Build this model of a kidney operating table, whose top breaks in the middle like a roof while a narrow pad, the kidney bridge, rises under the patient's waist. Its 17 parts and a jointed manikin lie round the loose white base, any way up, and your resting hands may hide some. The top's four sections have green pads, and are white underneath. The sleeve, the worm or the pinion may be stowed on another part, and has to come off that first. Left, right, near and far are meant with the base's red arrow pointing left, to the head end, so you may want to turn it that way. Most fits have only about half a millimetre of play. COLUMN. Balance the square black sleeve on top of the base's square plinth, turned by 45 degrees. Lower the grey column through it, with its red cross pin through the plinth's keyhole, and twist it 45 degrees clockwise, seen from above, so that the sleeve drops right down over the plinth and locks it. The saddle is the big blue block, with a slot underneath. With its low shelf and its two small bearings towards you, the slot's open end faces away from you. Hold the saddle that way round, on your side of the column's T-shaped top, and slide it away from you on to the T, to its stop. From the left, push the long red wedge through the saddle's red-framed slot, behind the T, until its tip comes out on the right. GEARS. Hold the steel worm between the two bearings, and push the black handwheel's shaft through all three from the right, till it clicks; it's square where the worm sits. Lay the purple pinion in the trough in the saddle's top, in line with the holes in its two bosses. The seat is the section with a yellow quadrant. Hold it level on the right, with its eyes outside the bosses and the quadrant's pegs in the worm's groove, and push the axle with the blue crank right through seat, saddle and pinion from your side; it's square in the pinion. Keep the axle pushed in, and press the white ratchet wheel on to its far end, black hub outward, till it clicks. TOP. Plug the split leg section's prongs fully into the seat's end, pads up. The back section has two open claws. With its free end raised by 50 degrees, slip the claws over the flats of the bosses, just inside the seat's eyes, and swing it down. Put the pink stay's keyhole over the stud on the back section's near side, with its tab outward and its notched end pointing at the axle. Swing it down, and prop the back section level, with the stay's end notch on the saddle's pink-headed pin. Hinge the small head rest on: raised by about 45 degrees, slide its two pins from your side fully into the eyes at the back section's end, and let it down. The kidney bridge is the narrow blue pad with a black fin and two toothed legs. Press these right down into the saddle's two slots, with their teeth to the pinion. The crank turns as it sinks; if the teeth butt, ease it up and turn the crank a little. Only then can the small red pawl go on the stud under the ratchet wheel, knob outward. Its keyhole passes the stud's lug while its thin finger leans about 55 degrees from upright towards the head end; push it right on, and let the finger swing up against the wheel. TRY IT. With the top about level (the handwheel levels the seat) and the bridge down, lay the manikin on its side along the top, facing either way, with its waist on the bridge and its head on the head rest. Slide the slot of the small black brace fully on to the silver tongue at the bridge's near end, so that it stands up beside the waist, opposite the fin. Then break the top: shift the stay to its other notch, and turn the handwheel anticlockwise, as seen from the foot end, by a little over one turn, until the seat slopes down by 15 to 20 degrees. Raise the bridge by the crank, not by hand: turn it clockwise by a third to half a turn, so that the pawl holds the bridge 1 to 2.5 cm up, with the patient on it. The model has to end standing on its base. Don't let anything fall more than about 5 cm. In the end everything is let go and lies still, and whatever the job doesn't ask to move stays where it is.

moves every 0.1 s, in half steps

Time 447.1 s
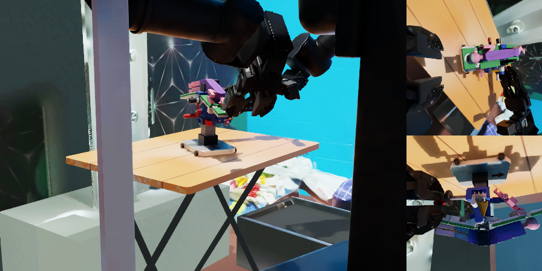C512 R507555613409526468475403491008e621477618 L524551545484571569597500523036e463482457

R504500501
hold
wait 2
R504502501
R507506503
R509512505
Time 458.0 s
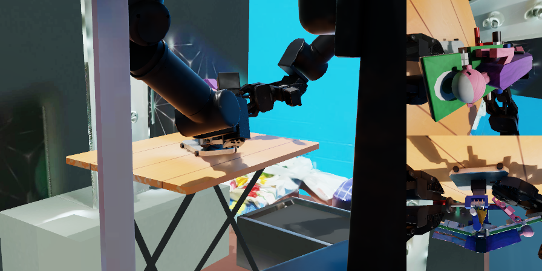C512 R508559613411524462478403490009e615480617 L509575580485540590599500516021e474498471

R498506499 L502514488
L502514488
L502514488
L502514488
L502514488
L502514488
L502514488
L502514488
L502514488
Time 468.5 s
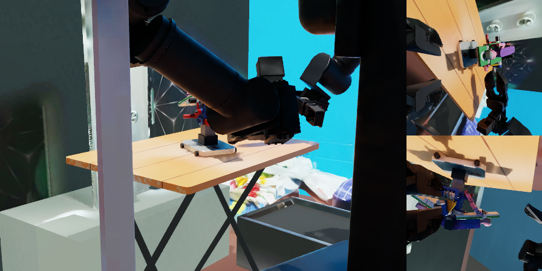C512 R521553598410500457510403479021e626483613 L528564539485540590599500516049e476491449

R490504500
R487502497
R488502498
R494502501500500500478
R497502500500500500478
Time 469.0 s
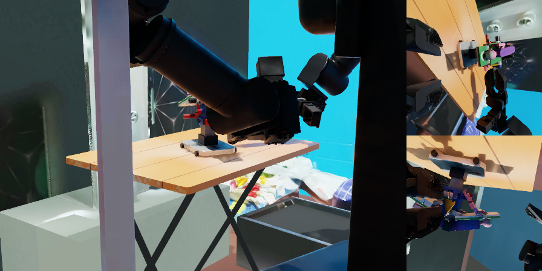C512 R519553597410499457511403479012e625484613 L528564539485540590599500516049e476491449

R499504504501500498485
R501502506501502498492
R502502504501502498492
R500502503500500500492
R500502503
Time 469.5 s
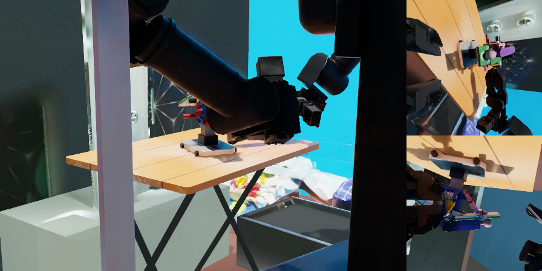C512 R519553597410500457510403479008e625484613 L528564539485540590599500516049e476491449

R500502503
R500502503
R500502503
R500502503
R500502503
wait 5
R505502494
R508504486
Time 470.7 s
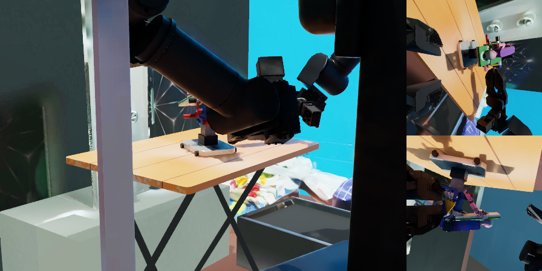C512 R519553597409500457510403479009e626484613 L528564539485540590599500516049e476491449

R512500479
R512498476
R510494475
R510490475
R509484479
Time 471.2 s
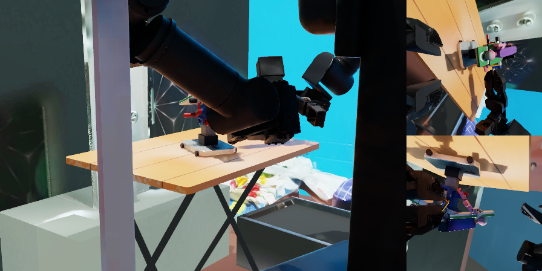C512 R521552593409500458509403479009e629483612 L528564539485540590599500516049e476491449

R507478482
R504478485
R503476490
R501474496
R497474500
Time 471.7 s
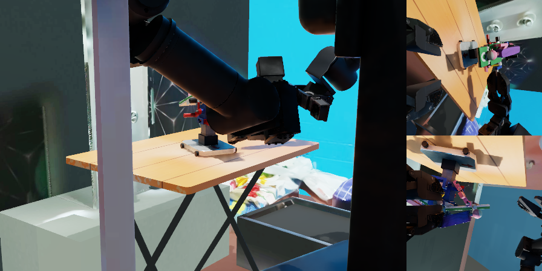C512 R523548591410500457509403479009e633480613 L528564539485540590599500516049e476491449

R495474503
R494474508
R495482506
R497490503
R497496500
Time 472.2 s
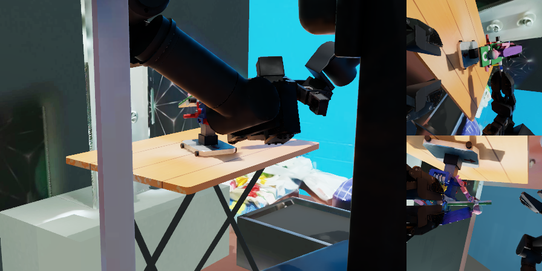C512 R522545592410500457510403479009e634478614 L528564539485540590599500516049e476491449

R497496500
R497496500
R497496500
R497496500
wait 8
R500500500500500500515
R500500500500500500515
R502500501500500500513
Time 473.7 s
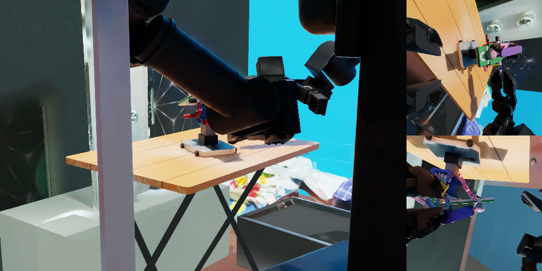C512 R521544592410500457510403479016e634478614 L528564539485540590599500516049e476491449

R503502500500500500506
hold
hold
R501502498
R501502498
R527502508
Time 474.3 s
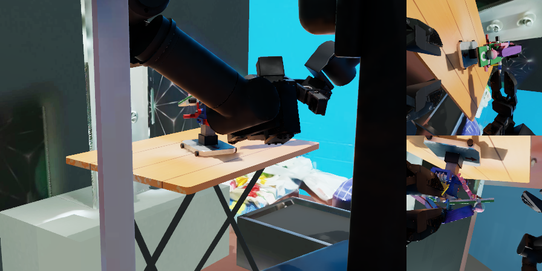C512 R522544592409499457511403479021e634478614 L528564539485540590599500516049e476491449

R551504520
R540508517
R535508510500500497540
R538504510501500498540
R543508514500500497540
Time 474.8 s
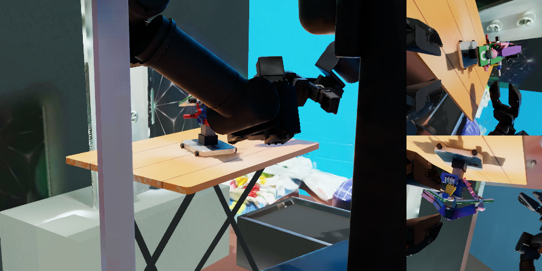C512 R531543597409499458511403478052e639475614 L528564539485540590599500516049e476491449

R525506504498498499536
R522506505500498497524
R523506506501500498515
R522506508501500498506
R519506502
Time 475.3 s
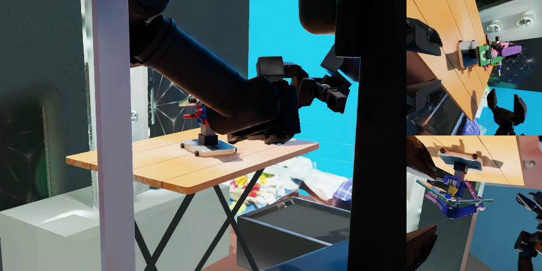C512 R536543599409499458511403478082e641473613 L528564539485540590599500516049e476491449

R519506502
R517506504
R516506503
R516506503
R513506500
